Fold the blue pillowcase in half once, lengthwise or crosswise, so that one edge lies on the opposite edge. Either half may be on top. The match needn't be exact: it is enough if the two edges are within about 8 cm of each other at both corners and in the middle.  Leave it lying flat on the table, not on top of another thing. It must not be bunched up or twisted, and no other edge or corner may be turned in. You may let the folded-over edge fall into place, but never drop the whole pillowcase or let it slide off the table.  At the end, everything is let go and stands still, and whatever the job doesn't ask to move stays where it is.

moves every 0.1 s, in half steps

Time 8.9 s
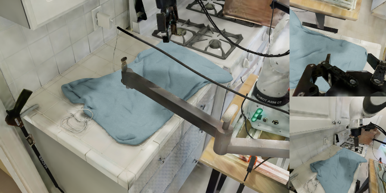C544 R525641467516595472462480410089e622547443

R517512521504504503460
R535524543507510505460
R552534564511514508460
R547526555511512508460
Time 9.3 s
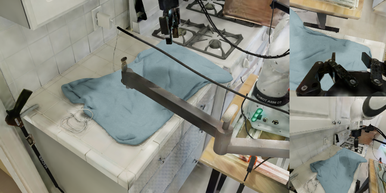C544 R528645472515595473458481411063e623547443

R553526556513512508470
R555528558515510510479
R562534567517512510488
R549524553513510510500
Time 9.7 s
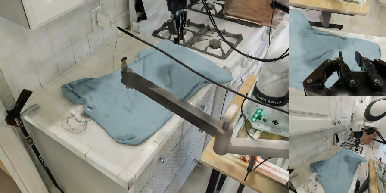C544 R535650480511597477453485413037e628547441

R553526556513510510500
R553530560515510510500
R559536569517510510500
R549528553513508510500
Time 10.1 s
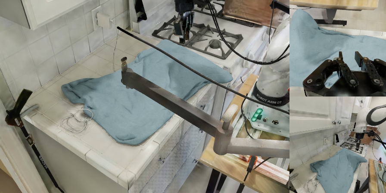C544 R540654487507598481449488415037e631548439

R551528553513508510500
R553530558515510510500
R560538567517512510500
R550528551513508510500
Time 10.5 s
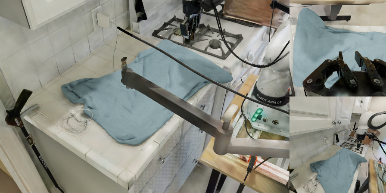C544 R547660496503599487443491418037e634549437

R550532551513508510500
R551534555515508510500
R558540564517510510500
R548530551513508508500
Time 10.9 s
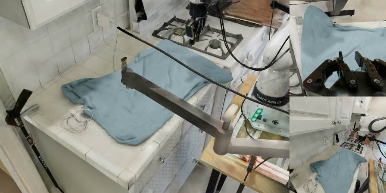C544 R554666503498600492439493421037e635549435

R550532551513508508500
R549536555515508508500
R556544562517510508500
R546534549511508506500
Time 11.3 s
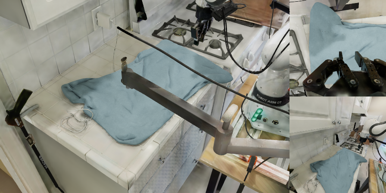C544 R560671510495600498434495425037e635549435

R546540549511508506500
R545546555513510506500
R552556566515510508500
R544546550511508506500
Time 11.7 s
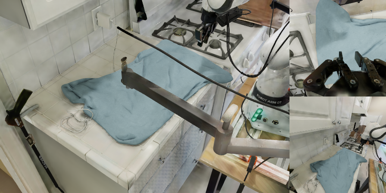C544 R566677517491600504430497429037e633549437

R546550551512508504500
R545554555514508504500
R550562561515510506500
R542550548510508503500
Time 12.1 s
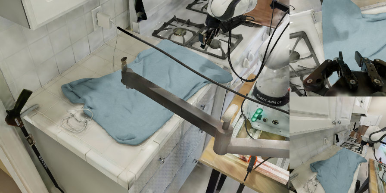C544 R571685524488599510426498433037e629548442

R544556546508506501500
R542562550508504501500
R543568552508504501500
R537558543506504501500
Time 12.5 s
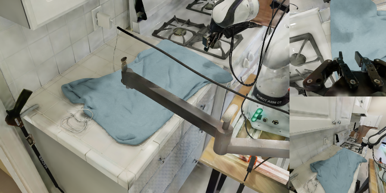C544 R577693530487598514424499436037e623547451

R527556536
R516548530
R512544532
R510538532
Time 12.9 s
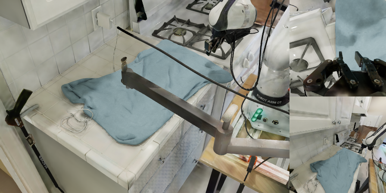C544 R580700532486598514422498437037e616548459

R510532532
R508526531504496497500
R508522529504496497500
R510520528
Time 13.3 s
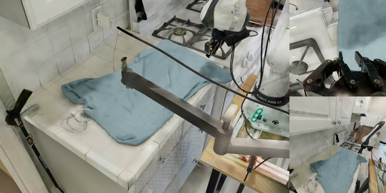C544 R581704533486598514423498436037e609550463

R510518528
R507518525
R501512520
R500508518
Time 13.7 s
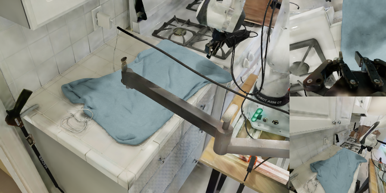C544 R582706535487598514423499436037e604551466

R502504516
R502500514
R502498514
R502498512
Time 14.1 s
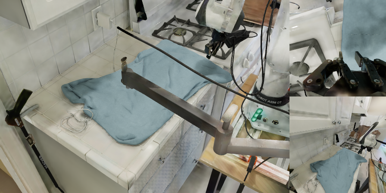C544 R582707535488598514423500436037e603551466

R502498512
R502498512
R500496512
R500496512
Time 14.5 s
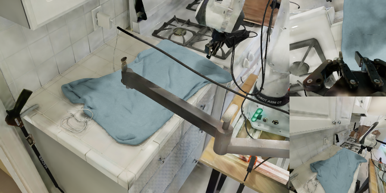C544 R582707535488598514423500436037e603551466

R500498512
R503498510
R503498510
R503498510
R503498510
R503498508
R503498508
R503500508
R503500508
R503500508
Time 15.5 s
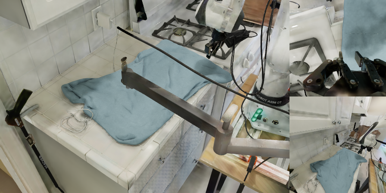C544 R582707536488598515424500436037e603551466

R503498508
R501498510
R501498508
R501498506
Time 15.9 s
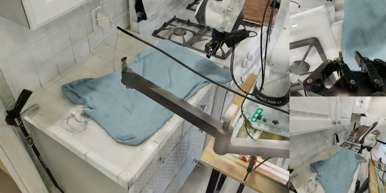C544 R582706536487598515423500436037e602551466

R501500506
R501500506
R505504509
R507508511
R509510511
R508512513
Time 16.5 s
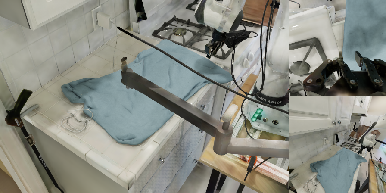C544 R583707536487598515423500436037e601552467

R508514515
R506514515
R504516513
R502518512
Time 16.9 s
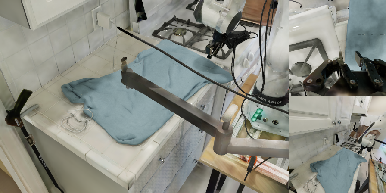C544 R584709537488598515423501436037e599553469

R501516510
R501516508
R499518508
R497516506
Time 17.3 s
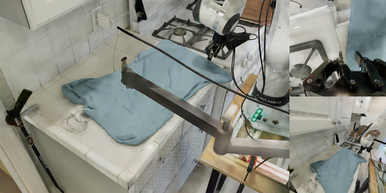C544 R585711538488598516423501436037e596555471

R497518508
R497520508
R497516508
R497518508
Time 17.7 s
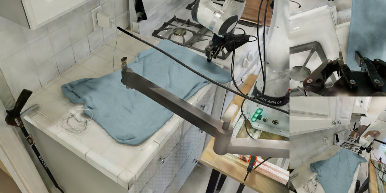C544 R585714538489598515423501436037e594556473

R497518508
R497516508
R497520508
R497522508
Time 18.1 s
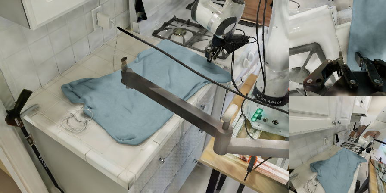C544 R585715538488598516423501436037e592557475

R497522508
R500500500500500500500
R500500500
R500498500
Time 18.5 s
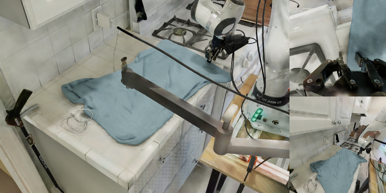C544 R585716538488598516423501436037e592558476

R500496498
R502494498
R502492498
R502490498
R503490496
R503490496
R504492497
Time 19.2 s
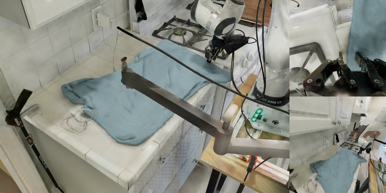C544 R584716538488598516424501435037e592558476

R503488496498502502464
R501486496498502502464
R501486494498502502467
R503488492498502502477
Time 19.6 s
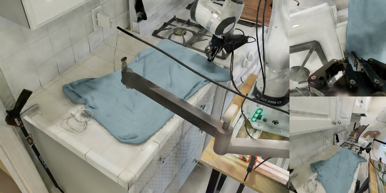C544 R584715539488598516424501435012e592558475

R505490491498502502485
R504492488498502502492
R502492488498502502492
R502492488498502502492
R502492488
R502492488
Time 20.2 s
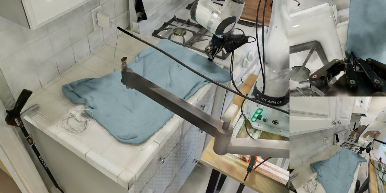C544 R584715539488598516423501436009e592557475

R502492488
R502492488
R501492490
R501494494
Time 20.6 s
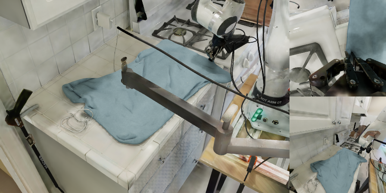C544 R585715538488598515423501436009e593557475

R498494498
R498496500
R498496502
R496496501
R496496501
R496496501
R496496503
R496496503
R496496503
R496496501
R496496501
R496496501
R496496501
R496468501
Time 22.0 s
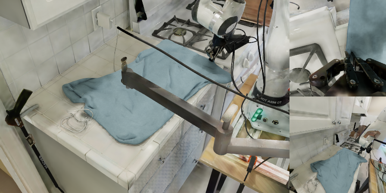C544 R585714537488598515423501436009e595556474

R496440501500496502492
R492404497
R488380486501500506492
R479354473501502508492e701448358
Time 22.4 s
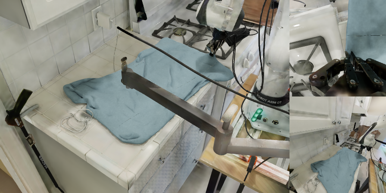C544 R584706539490598514424502435009e604552467

R475330464501502508492e705460324
R482350467501504506492e673470340
R482330465505504505492e665484312
R495360475508504501492e622494341
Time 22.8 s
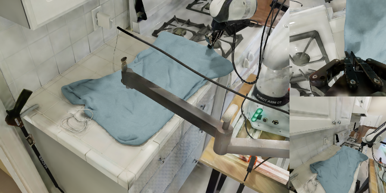C544 R579690535487598512425498434009e622548453

R490358472508504501492
R478366467506504501492
R463362461506502497492
R450358455509502495492
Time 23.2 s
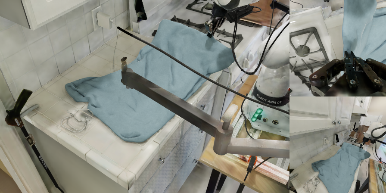C544 R575672529487598514424499435009e636550433

R444356454509502493492
R438362449511502491492
R431368446512502489492
R417376438514502486492
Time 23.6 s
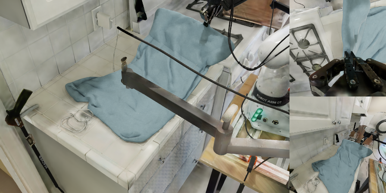C544 R566653520491598519424505435009e643555419

R408384433514502484492
R399394428515500482492
R393402425517500480492
R396420432515500480492
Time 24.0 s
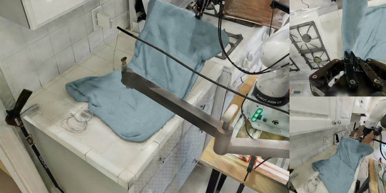C544 R554639509500596528425518437009e644558414

R402434436515500480492
R407448443513500480492
R426466464508500483492
R422474463508500483492
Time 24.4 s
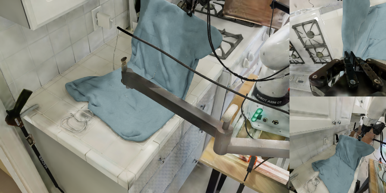C544 R545632501507593535426528439009e641557413

R417478458509500481492
R406476449511498477492
R419482457506498483492
R415488454506498483492
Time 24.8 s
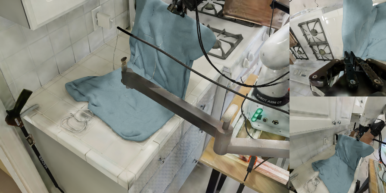C544 R536629493515589542429540442009e635554415

R413494454506500483492
R404496447509500481492
R417498457504498484492
R411506454502498486492
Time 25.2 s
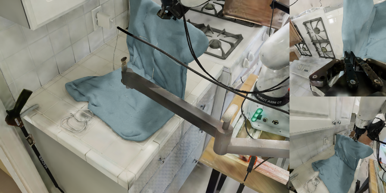C544 R529628487521585548432548445009e628552418

R409512453502500486492
R403518444502500484492
R416518452500500488492
R412526450497500490492
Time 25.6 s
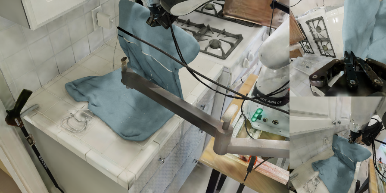C544 R520630480527580553435556448009e617549425

R410532449495500489492
R403538442497500490492
R416534450493500491492
R416542448491500493492
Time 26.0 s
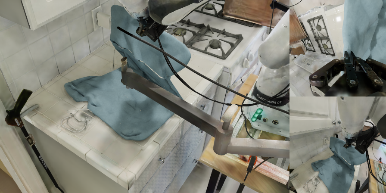C544 R512634474530577557437561451009e606549435

R416548448491500491492
R411556440493500491492
R425550445491500493492
R425558439489502492492
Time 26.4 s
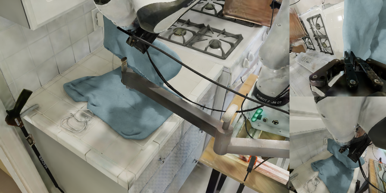C544 R504639469532574560439564453009e593551447

R425564439489502492492
R422570435489502492492
R435560443489502492492
R437566445489502492492
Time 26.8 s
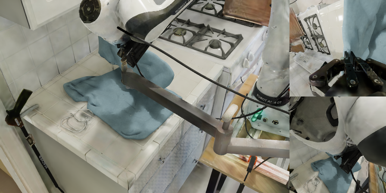C544 R496647463533572560440566454009e580557455

R438572447489502492492
R435578443491502491492
R446564450491502493492
R446570450491504493492
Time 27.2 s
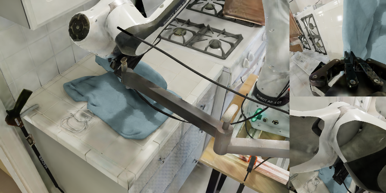C544 R490655458534572561441567454009e570564457

R444574450491504493492
R440582448491504491492
R452568453491502493492
R450576451491502493492
